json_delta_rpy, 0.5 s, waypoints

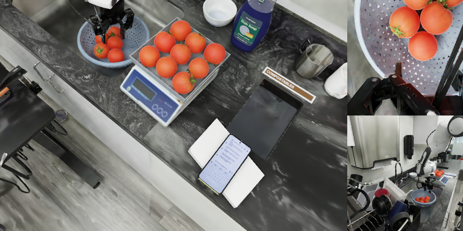R 495 -207 -15, -19 -1 -98, 91 -38 -18, 64. Camera 135 -717 672, 35 22 -91, 63 -78 6

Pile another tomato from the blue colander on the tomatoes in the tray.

{"arm": {"position": {"x": 9.4, "y": 0.3, "z": -6.9}, "rotation": {"roll": 0.8, "pitch": -1.2, "yaw": -0.3}}}
